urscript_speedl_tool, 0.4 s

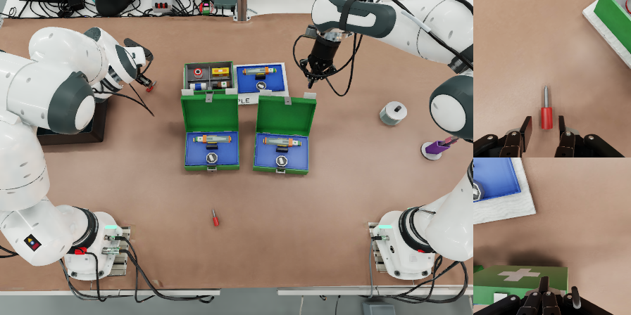R 254 853 590, -16 91 -38, 98 12 -14, 0. L -386 985 690, 14 97 21, 83 0 -56, 35. Camera 1034, -1 94 35, 100 1 0

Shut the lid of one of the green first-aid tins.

speedl(in_tool([-0.045, 0.005, 0.028, 0.00, 0.00, 0.00]), a=5) # right
rq_move(255) # right
speedl(in_tool([0.000, 0.000, 0.000, 0.00, 0.00, 0.00]), a=5) # left
rq_move(154) # left
